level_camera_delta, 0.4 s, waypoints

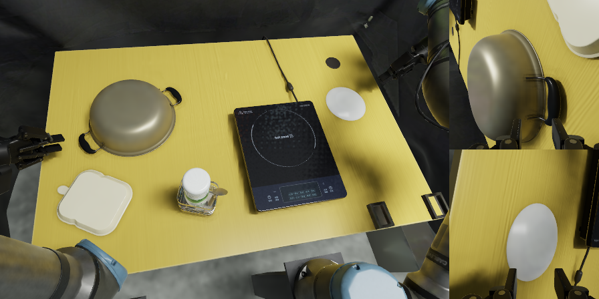R 604 673 610, -66 68 -30, -62 -73 -29, 40. L -390 679 324, 63 58 51, -44 81 -38, 33. Camera 762, 8 90 43, 100 -9 0

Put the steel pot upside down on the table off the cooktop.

R500500500500500500499 L492434496500500501554
